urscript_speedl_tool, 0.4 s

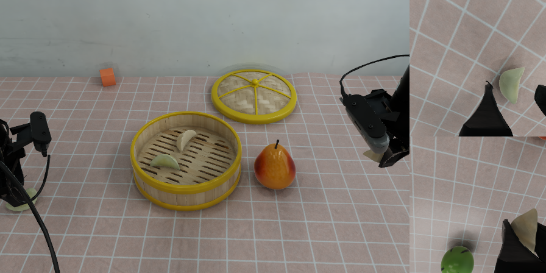R 290 407 396, 0 100 8, -20 -8 98, 22. L -341 488 394, 0 100 0, 43 0 -90, 53. Camera 532, 0 68 74, 100 1 0

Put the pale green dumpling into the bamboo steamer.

speedl(in_tool([0.212, 0.111, -0.051, -0.29, 0.10, 0.16]), a=5) # right
rq_move(213) # right
speedl(in_tool([0.000, 0.003, 0.033, -0.02, -0.01, -0.01]), a=5) # left
rq_move(133) # left
